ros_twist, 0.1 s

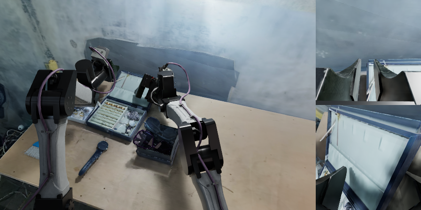R 566 215 44, 61 69 -38, 44 -70 -57, 87. L 598 370 133, 100 -7 4, -7 -100 -2, 22. Camera -85 -79 717, 65 24 -72, 34 -94 0

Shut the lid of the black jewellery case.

right_twist: {linear: {x: -0.023, y: -0.002, z: 0.028}, angular: {x: -0.32, y: -0.24, z: 0.26}}
right_gripper: {position: 0.087}
left_twist: {linear: {x: -0.040, y: -0.003, z: -0.003}, angular: {x: -0.01, y: 0.09, z: 0.02}}
left_gripper: {position: 0.022}
